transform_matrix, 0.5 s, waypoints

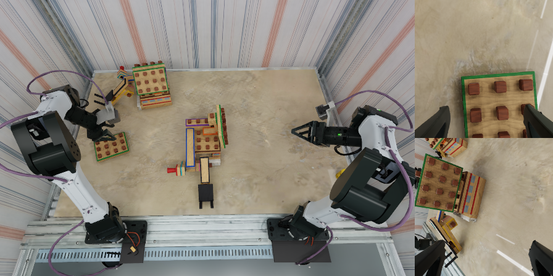R 275 -309 181, 39 76 -52, 24 -63 -74, 69. L 360 367 74, 9 -45 -89, -95 -30 5, 62. Camera -113 -6 845, 49 0 -87, -2 -100 -1
right matrix: 0.888 0.238 0.394 0.275 -0.169 -0.627 0.760 -0.309 0.427 -0.742 -0.516 0.181; gripper: 0.069
left matrix: 0.290 -0.952 0.093 0.360 -0.843 -0.301 -0.445 0.367 0.452 0.050 -0.891 0.074; gripper: 0.062

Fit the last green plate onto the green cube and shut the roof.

right matrix: 0.888 0.238 0.394 0.275 -0.169 -0.627 0.760 -0.309 0.428 -0.742 -0.517 0.181; gripper: 0.070
left matrix: 0.291 -0.943 0.161 0.346 -0.821 -0.333 -0.463 0.390 0.491 0.003 -0.871 0.081; gripper: 0.063
